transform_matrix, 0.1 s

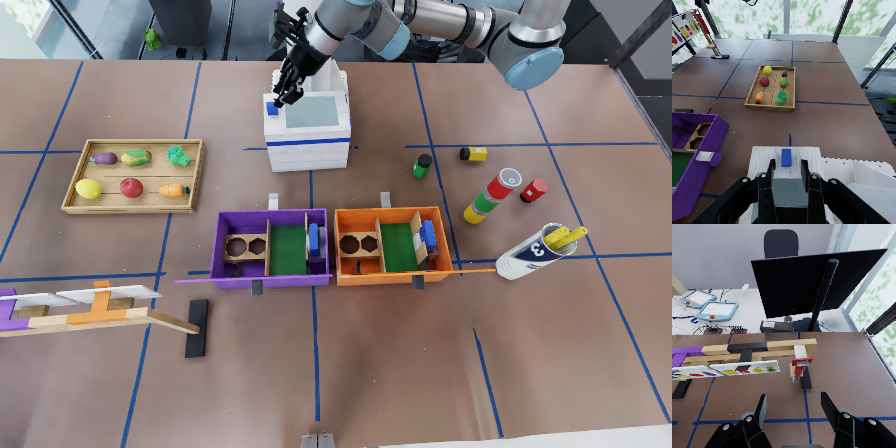R 651 -742 290, 59 0 -81, 0 -100 0, 80. L 215 -81 216, 2 -58 -82, -100 -3 0, 44. Camera 850 -8 793, -43 7 -90, 7 100 5
right matrix: 0.807 -0.004 0.590 0.651 -0.002 -1.000 -0.004 -0.742 0.590 0.002 -0.807 0.290; gripper: 0.080
left matrix: 0.022 -1.000 0.020 0.215 -0.816 -0.030 -0.577 -0.081 0.577 -0.003 -0.817 0.216; gripper: 0.044

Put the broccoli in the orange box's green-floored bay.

left matrix: 0.019 -1.000 0.018 0.214 -0.815 -0.026 -0.579 -0.075 0.579 -0.003 -0.815 0.228
